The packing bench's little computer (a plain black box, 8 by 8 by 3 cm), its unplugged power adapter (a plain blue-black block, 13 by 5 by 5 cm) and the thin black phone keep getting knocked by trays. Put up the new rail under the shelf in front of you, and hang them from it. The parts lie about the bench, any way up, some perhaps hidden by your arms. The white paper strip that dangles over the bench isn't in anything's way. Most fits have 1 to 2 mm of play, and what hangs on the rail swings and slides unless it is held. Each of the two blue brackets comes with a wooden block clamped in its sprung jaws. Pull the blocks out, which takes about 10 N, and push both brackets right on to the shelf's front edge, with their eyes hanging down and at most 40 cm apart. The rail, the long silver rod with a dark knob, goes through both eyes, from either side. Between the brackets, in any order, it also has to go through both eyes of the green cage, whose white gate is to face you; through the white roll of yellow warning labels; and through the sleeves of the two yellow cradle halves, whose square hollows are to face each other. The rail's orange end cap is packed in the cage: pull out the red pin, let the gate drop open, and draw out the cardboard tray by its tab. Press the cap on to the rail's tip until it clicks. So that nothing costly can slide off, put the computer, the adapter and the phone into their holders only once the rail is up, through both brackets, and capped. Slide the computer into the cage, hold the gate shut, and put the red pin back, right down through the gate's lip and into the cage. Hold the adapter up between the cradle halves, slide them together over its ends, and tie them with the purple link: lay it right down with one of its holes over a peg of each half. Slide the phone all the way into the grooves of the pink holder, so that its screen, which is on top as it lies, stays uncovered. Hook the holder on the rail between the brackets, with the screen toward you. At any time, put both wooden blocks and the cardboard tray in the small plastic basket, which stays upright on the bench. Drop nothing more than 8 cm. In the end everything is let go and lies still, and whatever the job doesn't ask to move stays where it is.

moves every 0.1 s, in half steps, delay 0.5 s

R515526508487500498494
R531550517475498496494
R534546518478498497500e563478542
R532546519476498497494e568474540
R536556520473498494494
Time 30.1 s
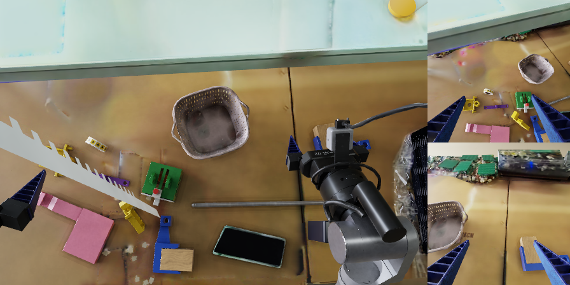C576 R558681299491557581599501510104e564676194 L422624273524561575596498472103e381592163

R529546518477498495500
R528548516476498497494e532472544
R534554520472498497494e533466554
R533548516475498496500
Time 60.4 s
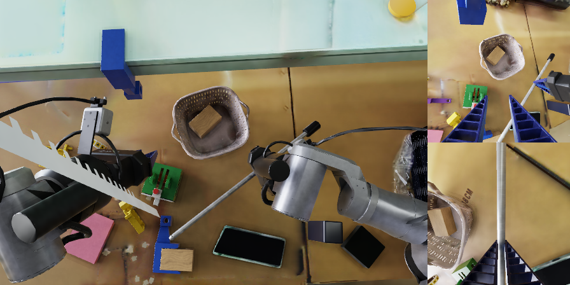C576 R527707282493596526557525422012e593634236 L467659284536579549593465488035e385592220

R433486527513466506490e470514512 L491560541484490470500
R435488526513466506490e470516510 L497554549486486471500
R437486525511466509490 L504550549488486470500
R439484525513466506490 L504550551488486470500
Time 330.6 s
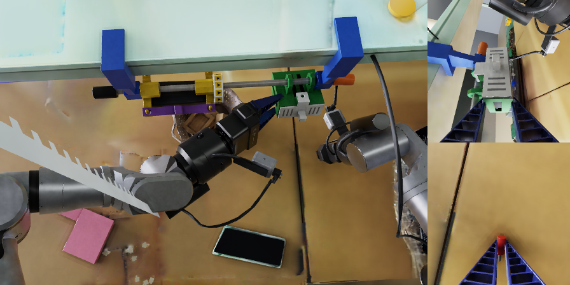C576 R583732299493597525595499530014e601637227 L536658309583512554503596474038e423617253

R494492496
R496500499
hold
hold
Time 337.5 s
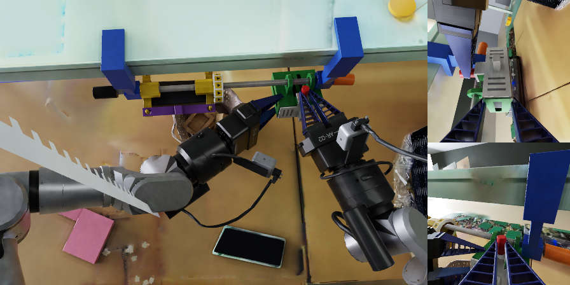C576 R543644311461500592592500539015e611646193 L536658309583512554503596474038e423617253

hold
R510498473
R522498444
R528500434
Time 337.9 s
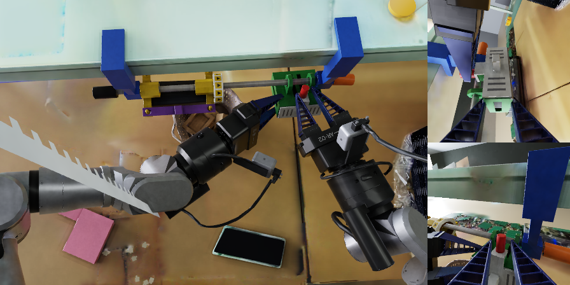C576 R543644311461500592592501539031e611646192 L536658309583512554503596474038e423617253

R516498461
R505498490 L499502504513502500514
L499504509523502501500
L496510514523500501505
L497512511523500501500
R478480505494498506505 L489512504522500501500
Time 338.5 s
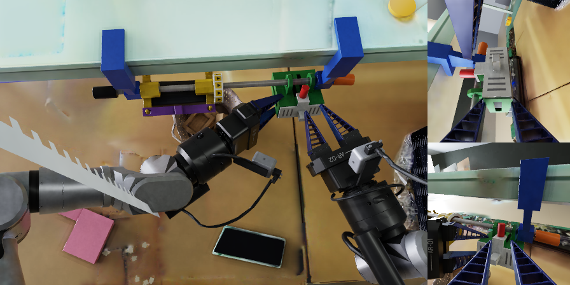C576 R547644302461500592592501539031e613644182 L536658309583512554503596474038e423617253

R456460513488496515505 L480510498517500501500
R441450513488494515500 L475512496515500501500
R460466507492496509500 L480514498509498503500
R452482501490498501500 L465516484501498502504
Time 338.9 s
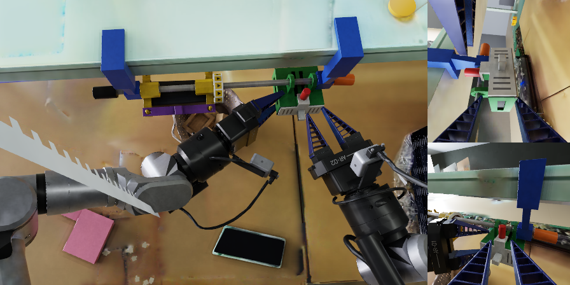C576 R547644300461500592592501539031e613643182 L536657311584503554502599490049e423623252

R437498500482502497500 L447514467496498501500
R421490497484500495500e465510604 L440520459494496502500
R444492497489498497500 L465514470
R446500497489500493500 L473524477490494501511
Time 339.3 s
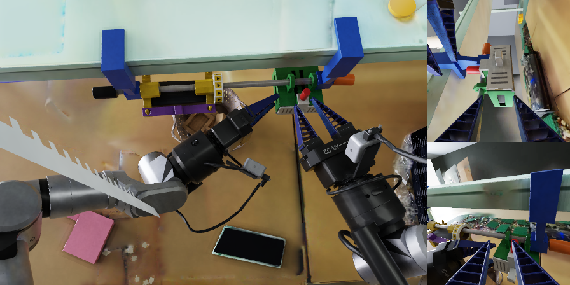C576 R540637303459504591591512540036e614640193 L533658310584496554502600504048e421627250

R438516497485504488500 L470532478484488501511
R420512495487502485500 L468540475482486502506
R446510497491502491500 L479528482488490502500
R449516500494506489500e425516559 L479528482485490501514
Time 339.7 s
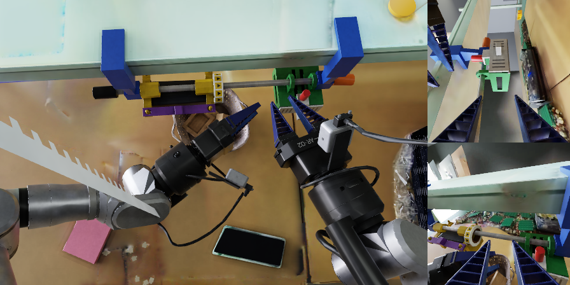C576 R528636303461515591592515537036e610641209 L524659305583497556502600503052e414626247

R444530504494512483500 L472534480482486502514
R429532501494510481500 L471540476480486503508
R454522503496506487500 L481526481487492500500
R477518518498502494500 L472534480484488501515
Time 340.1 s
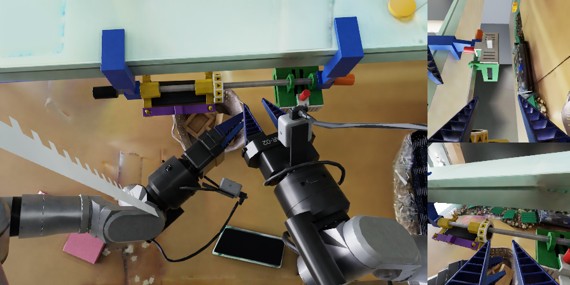C576 R516638303465526590594511534036e597643226 L518664302578502563502600494062e410627245

R491520535499504496500 L456548475475478502514
R493516523 L473536475482486502507
R496512525 L475536475482488502514
R497514535 L458546474475480502514e489520485
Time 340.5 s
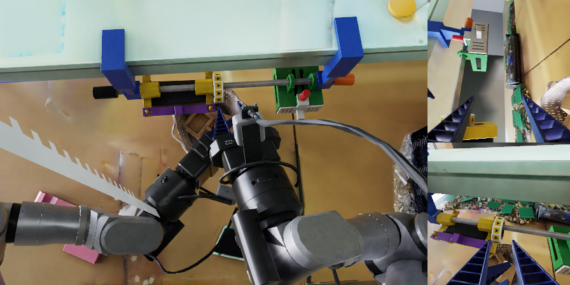C576 R505643303474533591596502526036e580645238 L512670299571510570502599484076e408628244

R502510525 L471534476484488501508e489518487
R503504508 L472530478484486501500
L456542475475478502500
L475530477483486499500
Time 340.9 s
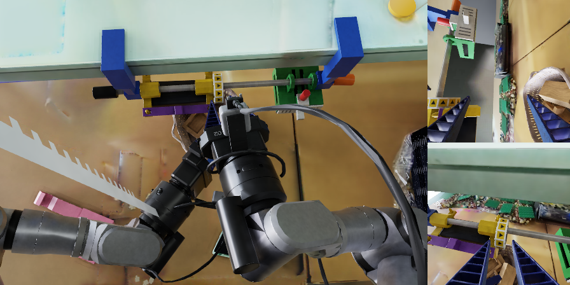C576 R503646308477534591597501525036e576645240 L506676296562520576504596471093e407630242

R509502501 L474528479484486501500
R515502501 L458540474475480502500
R513502500 L474526479484488501500
R510500499 L470524480484486501500
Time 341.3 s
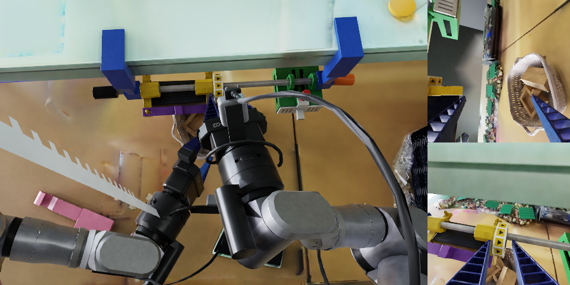C576 R503647312477534591597500525036e577645240 L497684292551532580508591459103e406632240

R515500499 L453536473475478502500
R513500500 L470524480485486501500
R504500499 L468522481485486501500
L451534474475478502500
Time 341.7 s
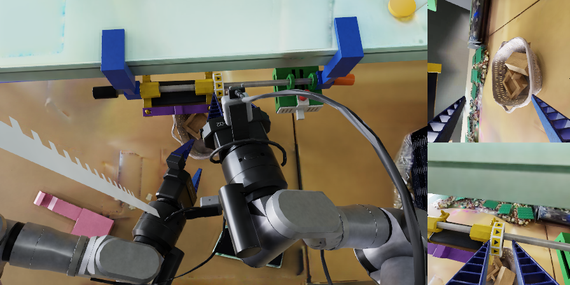C576 R504648312477534591597500524036e578645239 L491690288541543581512585449103e405634239

L466522482484486501500
R499494479 L467518484485486501500
R499486460 L448528475478476503500
R497488472 L465518484486484503500
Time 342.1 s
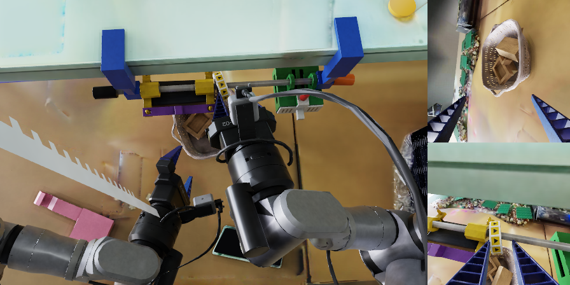C576 R507648312477534591597500524036e580644238 L483696284530554579519578440103e404635238

R497488472 L467516484485486501500
R499486458 L446526476476478504500
R494488470 L463514485484484503500
R495494491 L464512487486484503500
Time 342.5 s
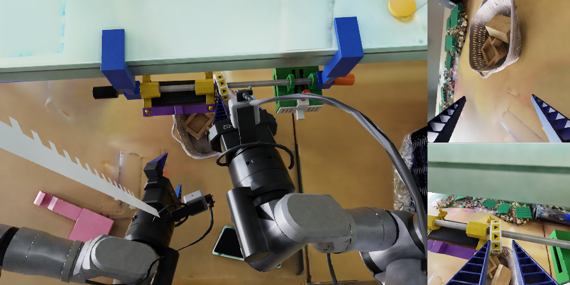C576 R507647309477535591597500524036e580644238 L473701280518565574527569433103e403634237

L444520478478478503500
L460512488486486503500
L460514488486484503500
L446522476476476504500e489474499
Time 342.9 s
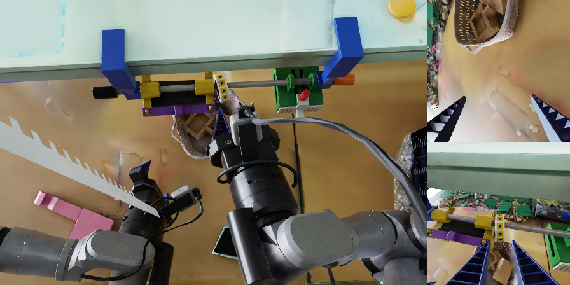C576 R507644303477535591597500524036e579644239 L464705277507574567534561429103e401633236

Re508488504 L437520477474472504500e487470500
Re508488504 L441518480476474504500
L444518478476474504500
L446516478474474504500
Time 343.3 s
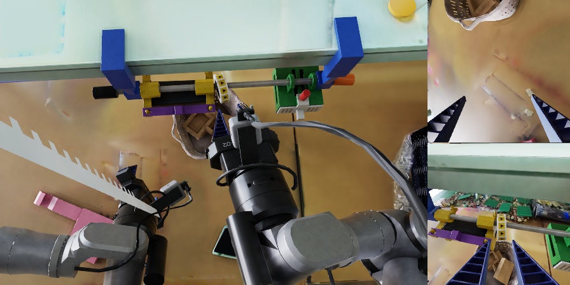C576 R507644302477534591597500525036e579644239 L456708274497582558542553427103e399630235

L453516478474474504500
L453514478474474504500
L456514475474474504500
L458514476474474504500
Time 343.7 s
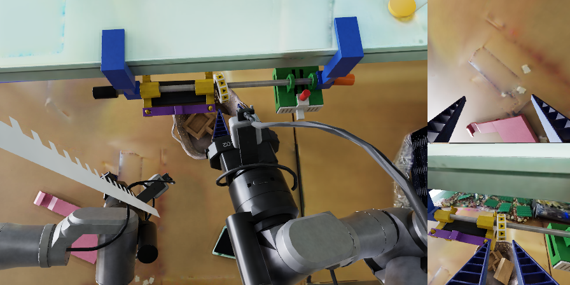C576 R507644302477534591597500524036e580643240 L443712268485591539555540427103e396626235

Re508486504 L462512475473474503500
Re510484505 L466512475473474503500
L466512473472474503500
L467512471472474503500
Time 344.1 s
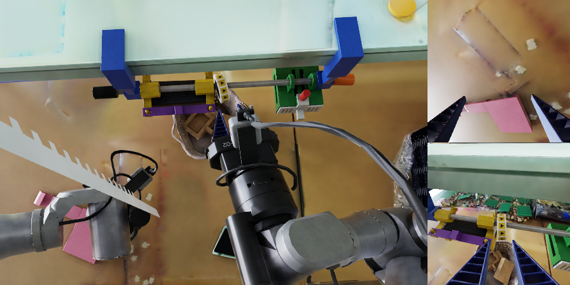C576 R507644302477534591597500525036e580643240 L433715262477596516567528432103e395624234

L480508484484484503500
L482508485486488503500
L482510478482486502500
L479510482484484501500
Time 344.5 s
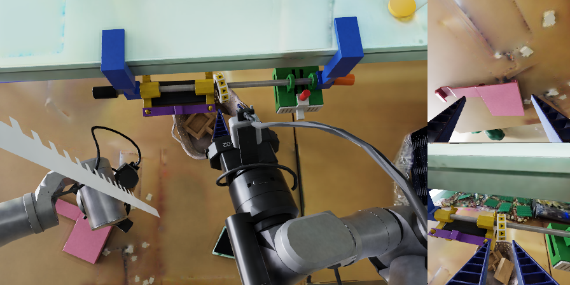C576 R507644302477534591597500524036e581641240 L426717256474596492579516441103e395624235

Re508488504 L490506489492490501500
Re508486504 L491506491492492501500e504494507
L491506486490492501500e508494510
L487504492492492503500
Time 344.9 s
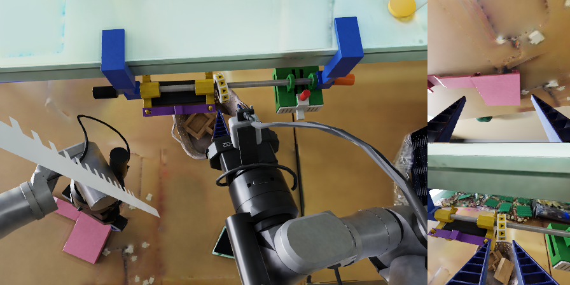C576 R507644302477534591597500525036e581641241 L421719252474593475585510449103e397625236

L492504490492494501500
L492504490492494501500
L492506490492494501500
L490506489492494503500
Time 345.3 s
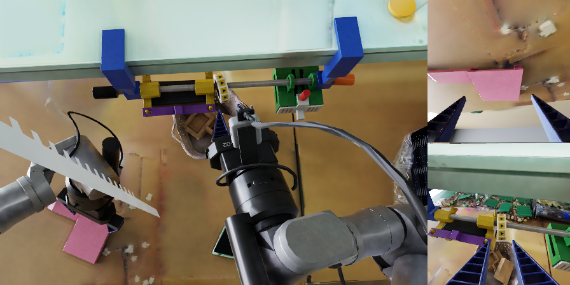C576 R507644302477534591597500525036e581639241 L419720249476591465589507455103e398626236

Re508486504 L492506490494494502500
Re508486504 L496504493
L498502494e501492504
L499502496e501492504
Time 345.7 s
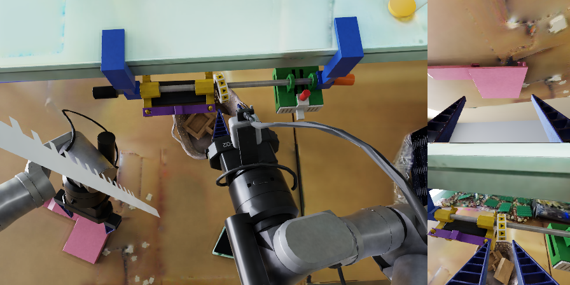C576 R507644302477534591597500525036e581639241 L417720248477589460591505459103e399626237

hold
hold
hold
hold
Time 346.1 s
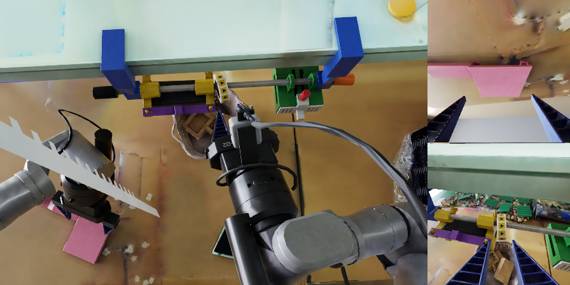C576 R507644302477534591597500524036e582637242 L416720247478587457592505462103e399627237

hold
hold
hold
R478504503499492498485 L496528487499502498500
R455506504497486499485 L491554473497502497500
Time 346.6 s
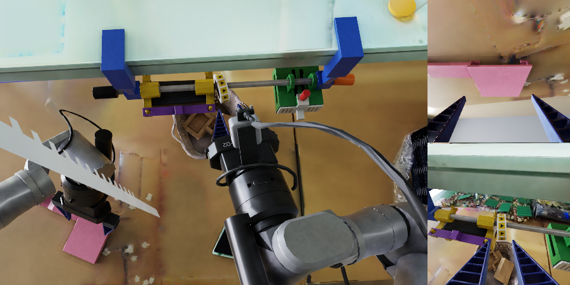C576 R507644302477534591597500525036e582637242 L416721247478587456592505462103e399626238

R458506508498488501492 L491554467
R451506510497484499486 L493538479
R438510510497480499486 L495528485
R444512515498484501486 L497516491500500500460
R453522516497486499493 L499506496497500499460
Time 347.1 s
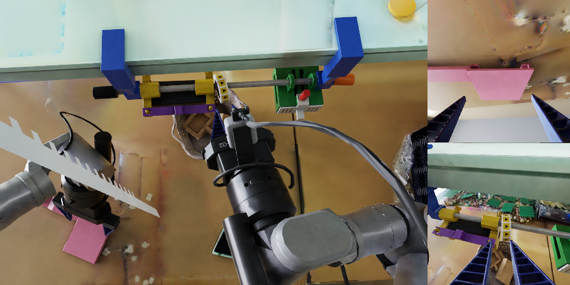C576 R503644302473535590596500529026e581637242 L415724245478587456592503461103e399627237

R476524516499494498500 L500502500500502500460
R494528515 L504502499500500500460
R501526508 L504502499500500500460
R502522506
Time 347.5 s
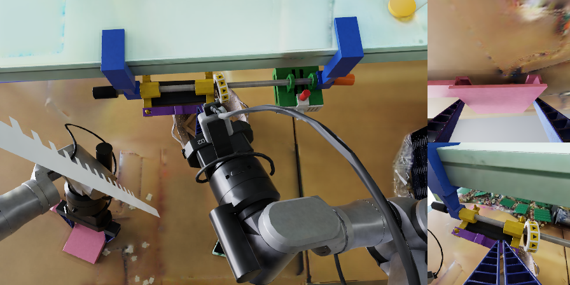C576 R491645304462536585591500541003e579637244 L414732241479587455592503461098e400631236

R501518504 L503486501
R501518504 L503470503
R501512502 L502458512
R503506501 L504454520
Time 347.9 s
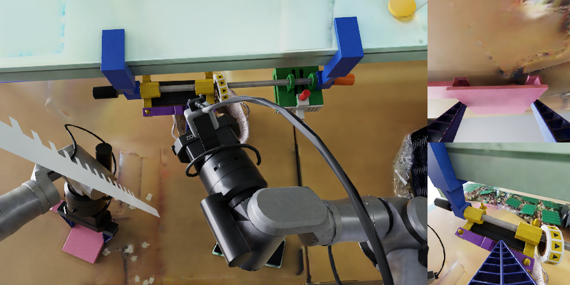C576 R487650306458537583589500545000e577638244 L413732241478587455592503461094e399631236

R502496499 L504472513
R502490499 L504492505
R501482496
R502476493e494500502
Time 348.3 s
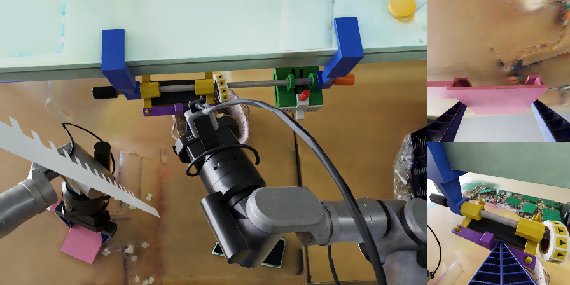C576 R487653307458537583589499545000e577640243 L413729241478586455592503461094e399630236

R502476487e496502499
R501482483
R501486483
R500486487
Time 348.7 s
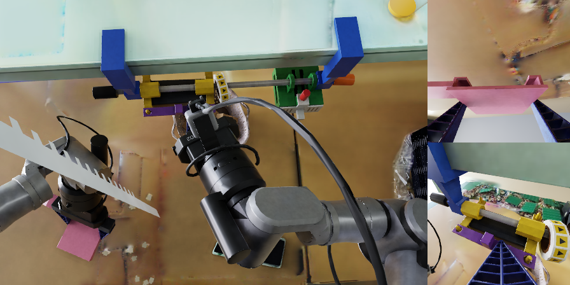C576 R487652307459537583589500545000e577639243 L414723244478587455592503461094e398627236

R499488490
R499490492
R499490492
R500490494
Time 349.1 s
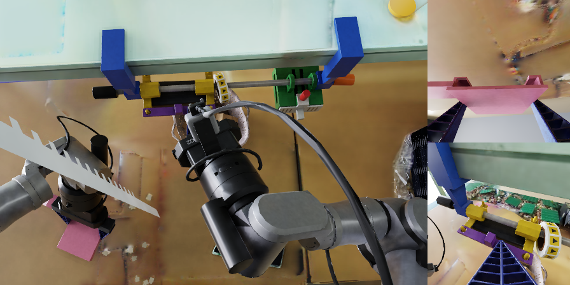C576 R487649304459537583589499545000e576639243 L414723244478587455592503461094e398627236

R500490494
R500492494
R499496498
Le501490504
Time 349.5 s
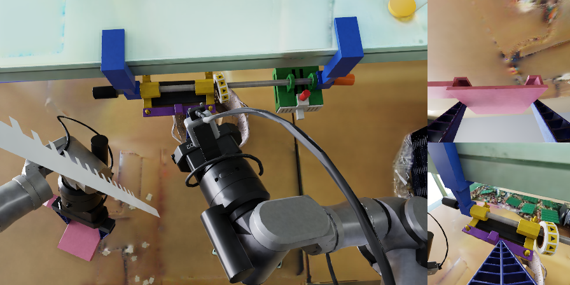C576 R487647302459537583589499545000e576638244 L414723244478587455592503461094e398627236

Le501490504
hold
hold
hold
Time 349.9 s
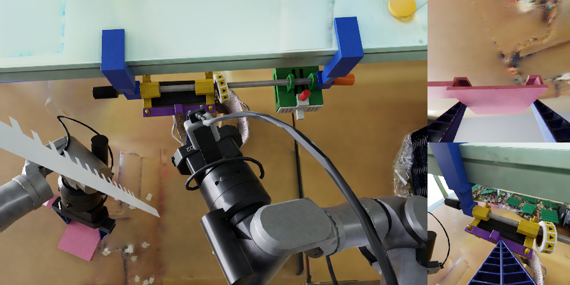C576 R487645300459537583589499545000e575638244 L414723244478587455592503461094e398627236

hold
hold
hold
R513520481494494496540
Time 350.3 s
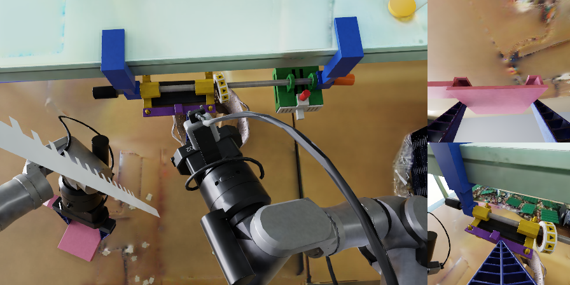C576 R487645300459537583589499545000e576638244 L414723244478587455592502461094e399626237

R523542461488486489540
R528548453487484487540
R518526473494492494532
R518528471493492492540
R522540459490486489540
R529548454487484487530
R518528473494492494514
R518528473494492494505e523508480
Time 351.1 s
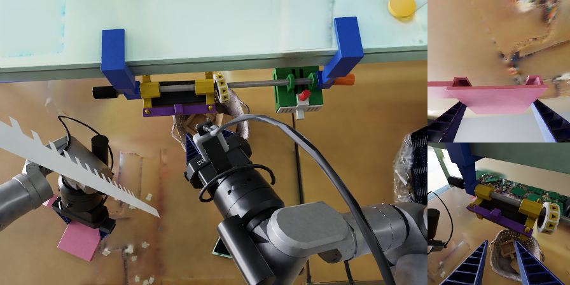C576 R491653294455546577586498552050e583638241 L414723244478587455592503461094e398626237

R525542460490486489500
R532548456490484489500
R518528473494490494500
R520530472493490492500
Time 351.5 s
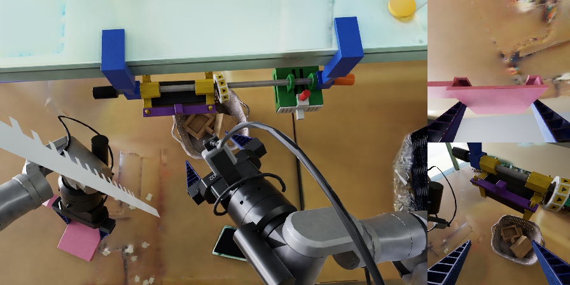C576 R496661287452554569581496559100e590637237 L414723244478587455592503461094e398626237

R527542461492484490500
R535550454490484489500
R522532470493490492500
R520530472496490493500
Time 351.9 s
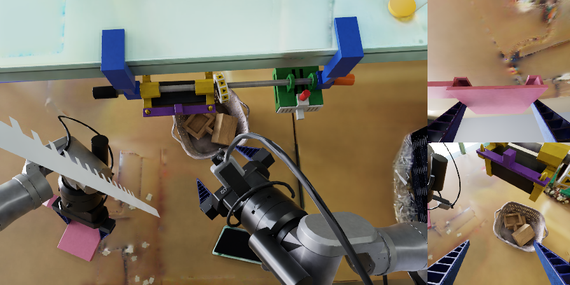C576 R500668280450561561575494566103e596637232 L414723244478587455592503461094e398626237

R529542461492484490500
R537554452489484487500
R520532472494490494500e517500475
R520532470494490494500e516498473
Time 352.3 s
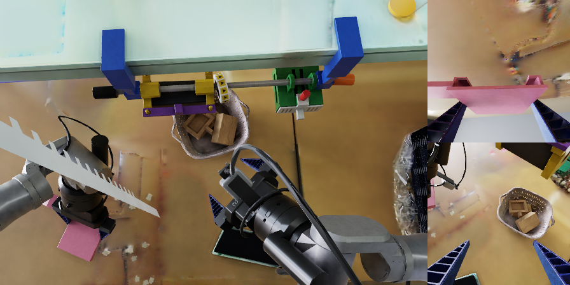C576 R505676273449567553568494573103e602635227 L414723244478587455592503461094e398626237

R530540463493486492500
R537550454492484490500
R524532471494490494500
R523532469494490494500
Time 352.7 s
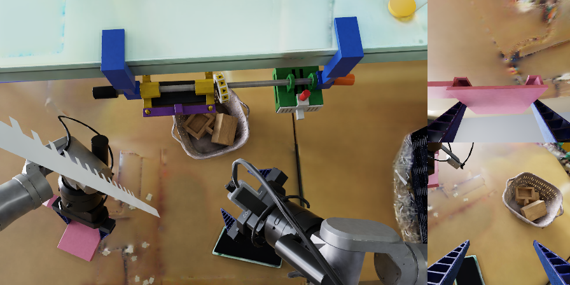C576 R511684266449573545560493580103e608631221 L414723244478587455592503461094e398626237

R530540463496488493500
R537550454493486492500
R524530471494492496500
R526530470494494496500
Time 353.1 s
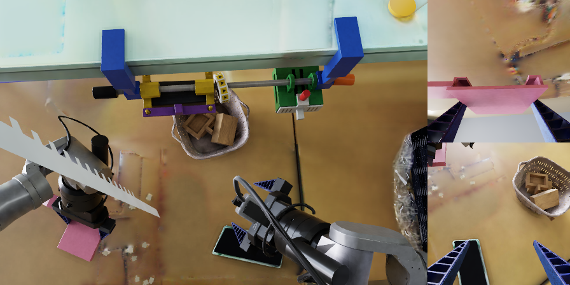C576 R516691260449577538552493585103e612630216 L414723244478587455592503461094e398626237

R530540458494488496500
R539550451494486494500
R525530468496492495500
R523530469494494496500
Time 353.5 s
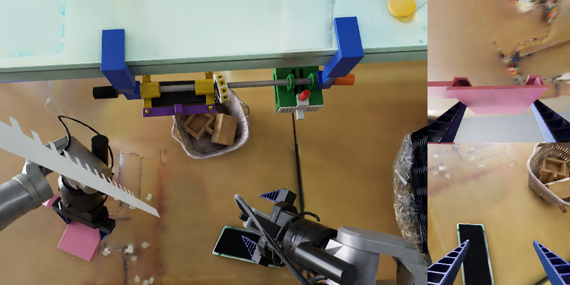C576 R522699252449581529543494590103e616626211 L414723244478587455592503461094e398626237

R530538458495488497500
R537544452494490496500
R525530468496494495500e506498479
R518522473497494497500
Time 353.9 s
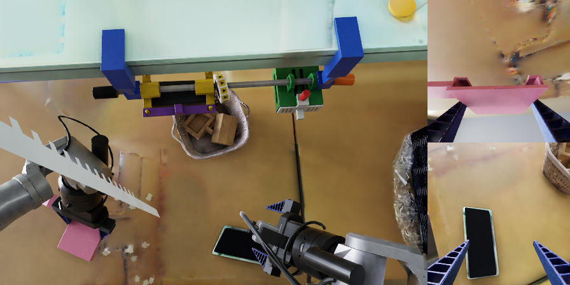C576 R527706245450583523536496593103e618623206 L414723244478587455592503461094e398626237

R519522475497494499500
R520522477497494499500
R516520480
R513516483497498499500
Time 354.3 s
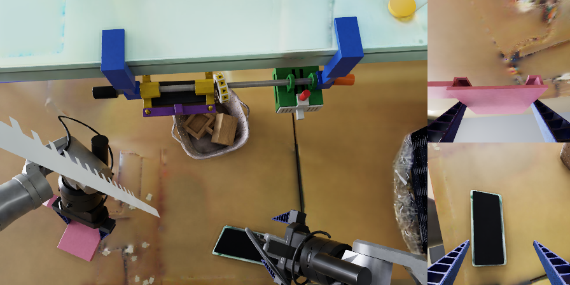C576 R533713237450585517529498596103e620621203 L414723244478587455592503461094e398626237

R511512484497496497500
R509510489
R508508491
R509508491497498499500
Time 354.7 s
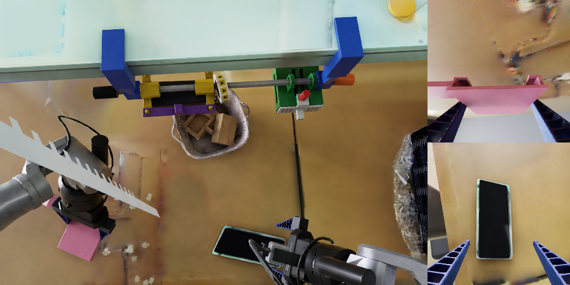C576 R536716233450585514525498597103e620621200 L414723244478587455592503461094e398626237

R509510489
R508508491499498498500
R504506492
R503502497
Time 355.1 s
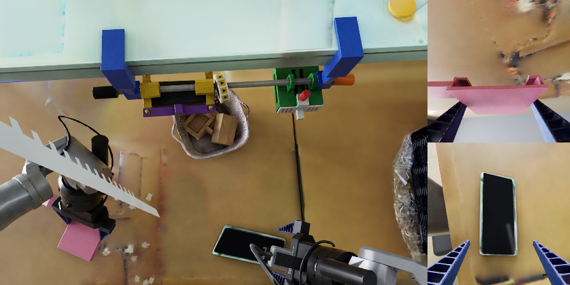C576 R537719231451586512523499597103e621621199 L414723244478587455592503461094e398626237

hold
hold
hold
hold
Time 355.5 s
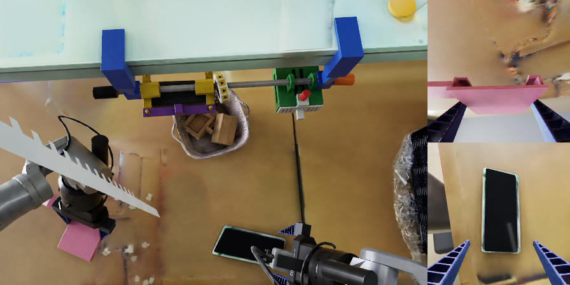C576 R539720229451586511522500598103e621621199 L414723244478587455592503461094e398626237

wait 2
R489528504
R478554509
R477554508
R486538503
R488528502
R494516500500500500460
R499504498500498500460
